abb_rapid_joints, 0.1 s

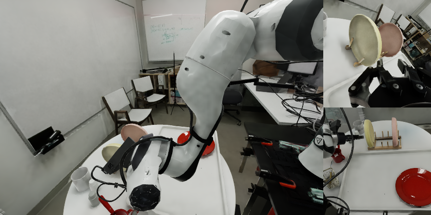R joints 18 58 3 -90 -89 118 -73, 706 70 205, 52 -72 -46, -49 -69 54, 45. Camera 424 460 670, 30 -84 -44, -95 -30 -7
MoveAbsJ [18.3,57.9,3.0,-90.4,-89.0,118.4,-73.4], vmax, fine, tool0;
g_MoveTo 45.2;

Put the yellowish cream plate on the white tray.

MoveAbsJ [20.1,62.5,1.2,-84.7,-93.0,118.5,-70.3], vmax, fine, tool0;
g_MoveTo 44.5;
